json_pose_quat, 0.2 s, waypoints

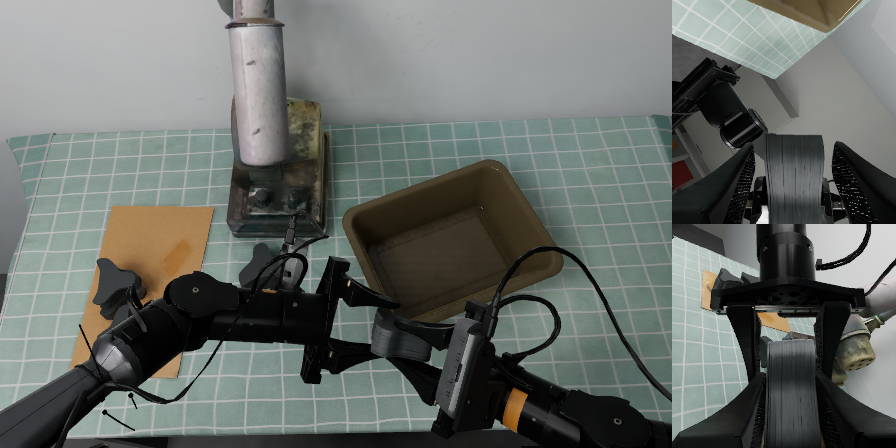R 140 -54 270, 52 76 -38, 78 -25 57, 32. L 165 -31 247, 0 -91 -42, 78 -26 56, 55. Camera -7 6 853, 45 2 -89, -2 -100 -3
{"right": {"position": [0.140, -0.054, 0.270], "rotation": [0.086, -0.569, -0.607, -0.549], "gripper": 0.032}, "left": {"position": [0.165, -0.031, 0.247], "rotation": [0.483, 0.760, 0.367, -0.234], "gripper": 0.055}}

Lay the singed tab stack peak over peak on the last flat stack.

{"right": {"position": [0.140, -0.055, 0.271], "rotation": [0.085, -0.569, -0.606, -0.549], "gripper": 0.028}, "left": {"position": [0.164, -0.026, 0.247], "rotation": [0.480, 0.762, 0.368, -0.232], "gripper": 0.056}}
